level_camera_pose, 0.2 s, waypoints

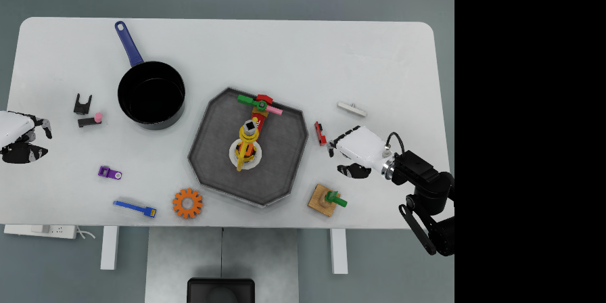R 261 947 213, -48 85 -21, -51 -7 85, 25, tips -54 115 196, -56 177 187, -64 128 153, -84 130 144, -104 131 134. L -390 844 228, 63 77 -12, 19 0 98, 23, tips 38 128 191, 44 180 195, 56 131 159, 76 135 150, 96 137 141. Camera 993, 0 97 24, 100 0 0
R565737303452585479449493585025t500500500i500500500m500500500r500500500l500500500 L402711307563577488519500598023t500500500i500500500m500500500r500500500l500500500

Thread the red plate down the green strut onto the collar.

R564741308441579486467493594035t500498500i500501500 L402711307563577488519500598028t500501500i500499500
